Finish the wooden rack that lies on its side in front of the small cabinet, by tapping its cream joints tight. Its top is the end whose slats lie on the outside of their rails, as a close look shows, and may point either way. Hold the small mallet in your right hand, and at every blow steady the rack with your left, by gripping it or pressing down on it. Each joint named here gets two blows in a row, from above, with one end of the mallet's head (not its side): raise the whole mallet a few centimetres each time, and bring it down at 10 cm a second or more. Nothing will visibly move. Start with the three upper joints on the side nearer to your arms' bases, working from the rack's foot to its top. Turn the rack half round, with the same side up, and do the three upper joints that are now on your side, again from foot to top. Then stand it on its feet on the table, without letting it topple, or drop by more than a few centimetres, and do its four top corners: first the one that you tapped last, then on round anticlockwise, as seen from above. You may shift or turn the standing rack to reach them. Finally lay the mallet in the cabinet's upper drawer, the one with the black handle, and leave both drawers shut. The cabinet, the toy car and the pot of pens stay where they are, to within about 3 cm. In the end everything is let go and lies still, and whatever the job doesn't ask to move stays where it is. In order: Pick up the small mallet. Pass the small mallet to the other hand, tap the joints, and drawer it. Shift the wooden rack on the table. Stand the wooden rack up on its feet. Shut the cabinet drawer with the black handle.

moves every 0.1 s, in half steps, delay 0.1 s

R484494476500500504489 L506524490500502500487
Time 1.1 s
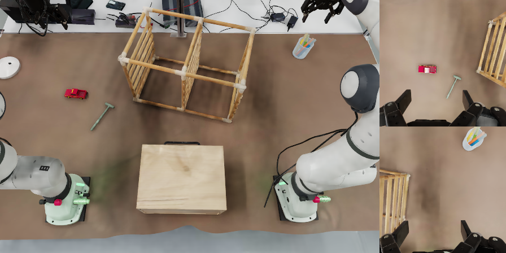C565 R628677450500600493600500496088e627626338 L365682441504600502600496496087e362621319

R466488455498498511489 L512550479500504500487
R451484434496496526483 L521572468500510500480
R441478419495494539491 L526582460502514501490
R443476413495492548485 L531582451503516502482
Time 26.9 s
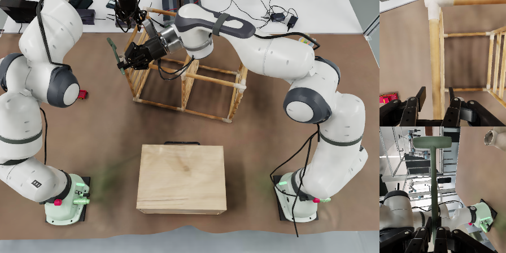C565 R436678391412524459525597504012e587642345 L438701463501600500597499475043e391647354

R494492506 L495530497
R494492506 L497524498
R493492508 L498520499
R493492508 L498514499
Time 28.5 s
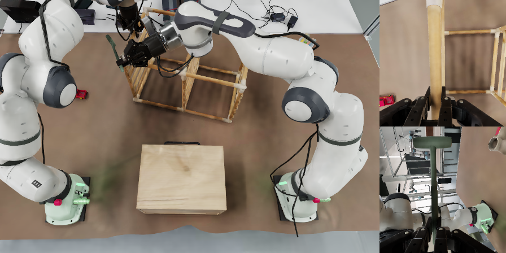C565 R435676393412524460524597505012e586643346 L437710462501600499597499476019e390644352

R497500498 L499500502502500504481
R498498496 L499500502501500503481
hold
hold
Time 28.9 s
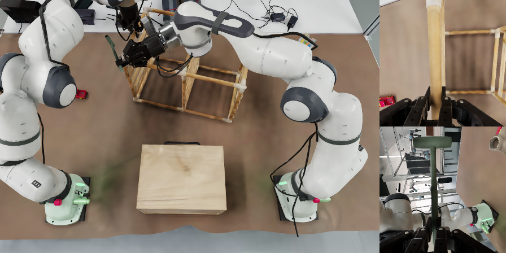C565 R434676393412524459524597504012e585643346 L438710462501600500597499475019e390644352

hold
R503502502
R503502502
hold
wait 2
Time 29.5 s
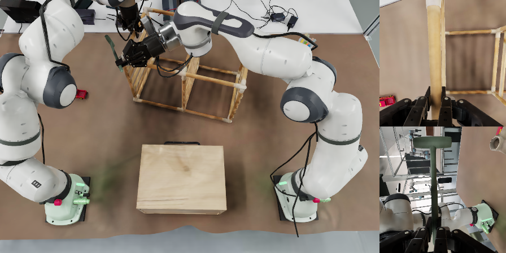C565 R434676393412524459524597504012e585643346 L437710462500600500597500475019e390644352

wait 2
R505500496
R506498494
R513528498492502498490
R521556501485504494490
R526580504477506491490
R528590507473508491490
R529592510472510493490
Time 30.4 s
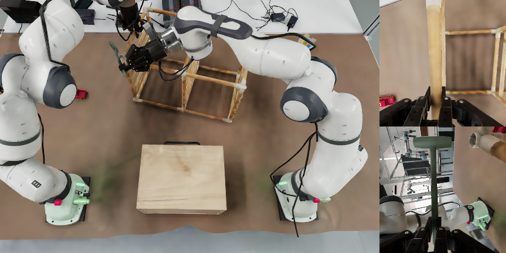C565 R436684393413526459529596499012e586644346 L437710462500600500597500475019e390644352

R513526505488506500490
R498464499505500508490
R489426496517496510490
R481394493526494515490
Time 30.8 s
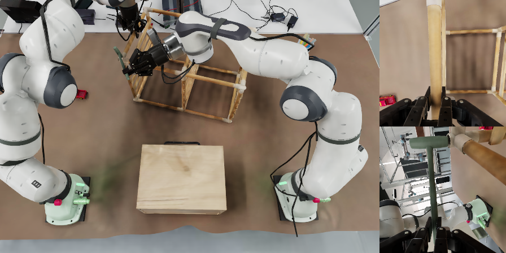C565 R437688393412525459530595494012e586644347 L437710462500600500597500475019e391645352

R490442494515498509490
R501502498499502502490
R514562504487504495490
R520594509479506492490
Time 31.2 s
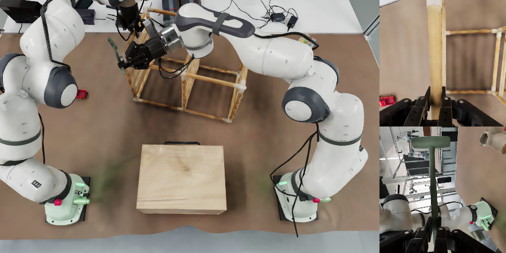C565 R436680392412525459527596500012e586643346 L437710463500600500597500476019e391645352

R524602514473508491490
R508532510488506500490
R494464503505502508490
R523422488519498511490
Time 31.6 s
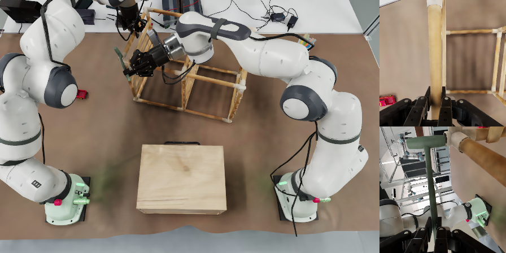C565 R438690393413525458530595493012e586643347 L437710463500600500597500476019e391645353

R555392474526496515490
R584414468523496512490
R609450462515498506490
R606486465509498505490
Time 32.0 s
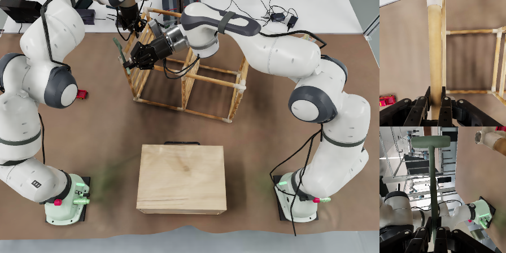C565 R443677391412524459526597502012e591638343 L437710463500600500597500476019e391645353

R607506464
R607512461
R596510464
R599504463
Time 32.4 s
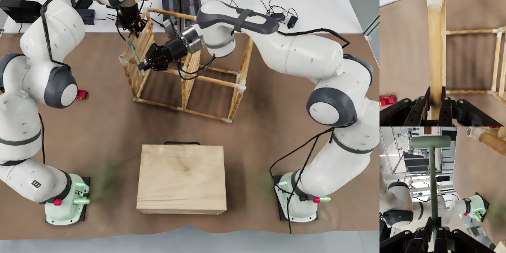C565 R456677389413525459526597505012e599631337 L437710463500600500597500476019e391645353

R602500461
R594498463
R598498465501502505490
R600498464501502505490
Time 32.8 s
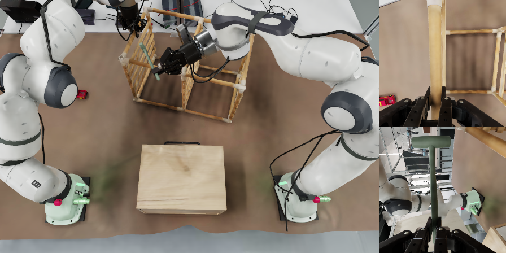C565 R469678385413525458526596505012e606626330 L437710463500600500597500476019e391645353

R590498465501504505490
R595498465503504506490
R590498465503504506490
R588498466503502506490
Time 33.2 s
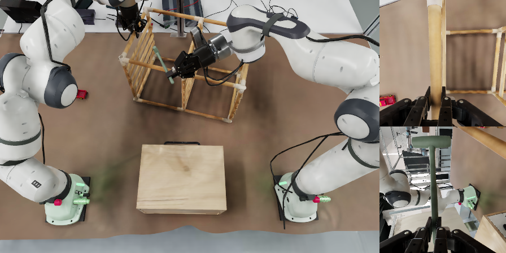C565 R482679382413526458527596504012e611622323 L437710463500600500597500476019e391645353

R563496472503502506490
R554496476503502506490
R545496478503502506490
R542496481503502506490
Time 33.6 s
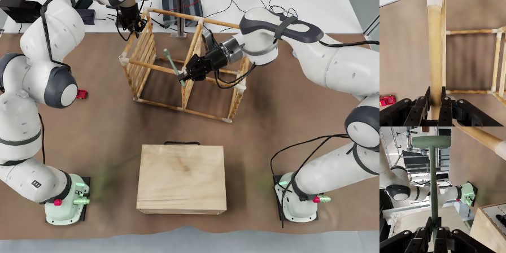C565 R491679379413526458527596504012e615620316 L437710463500600500597500476019e391645353

R538496483503502506490
R534496483503502506490
R530496485503502506490
R527496486503500506490
